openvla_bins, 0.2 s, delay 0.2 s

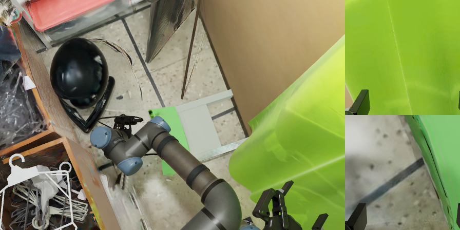R -125 120 1717, 38 15 91, 92 2 -39, 88. L 268 164 851, 61 -63 48, 72 69 -1, 88. Camera 1808, 0 -22 -98

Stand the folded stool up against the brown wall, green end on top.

133 131 127 125 135 136 255 128 128 128 128 128 128 255
